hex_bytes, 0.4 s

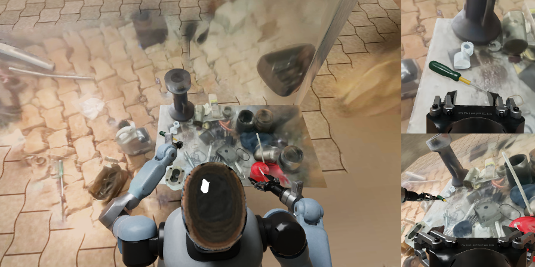R 253 1124 432, -52 51 68, 84 43 33, 104. L -173 1271 703, 2 77 63, 100 -1 -2, 57. Camera 1370, -1 86 51, 100 2 0

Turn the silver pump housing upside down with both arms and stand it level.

77A6069EBA90843B4E0004E294E3D47873D19337B4
